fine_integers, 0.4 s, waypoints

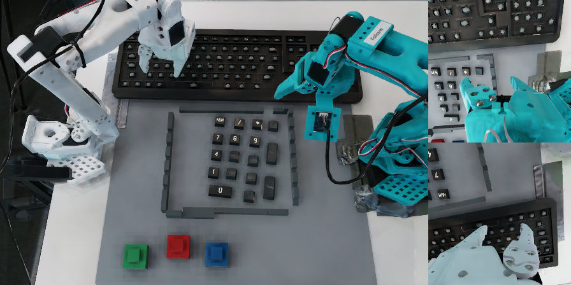R -125 -123 80, 2 -1 -100, -15 -99 0, 40. L -85 101 78, -3 0 -100, 4 100 -1, 57. Camera 228 -9 582, -42 -5 -91, -8 100 -1
-12463,-12322,7961,31275,-2306,258,3956,-8524,10092,7836,-607,-31132,75,5657

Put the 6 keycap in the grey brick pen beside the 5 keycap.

-12462,-12341,8106,31314,-2336,182,4000,-12207,13804,7871,-766,-31227,134,5724
